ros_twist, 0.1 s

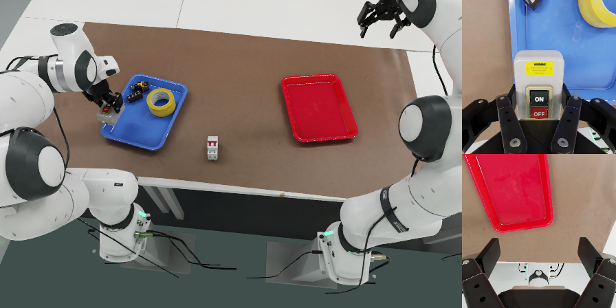R 528 -384 377, -10 -3 -99, 4 -100 3, 88. L 344 501 123, -3 0 -100, -17 -99 1, 60. Camera -235 9 988, 45 3 -89, 10 -100 2

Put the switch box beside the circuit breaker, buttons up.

right_twist: {linear: {x: 0.000, y: 0.000, z: 0.000}, angular: {x: 0.00, y: 0.00, z: 0.00}}
right_gripper: {position: 0.088}
left_twist: {linear: {x: 0.000, y: 0.000, z: 0.000}, angular: {x: -0.03, y: -0.01, z: 0.03}}
left_gripper: {position: 0.019}
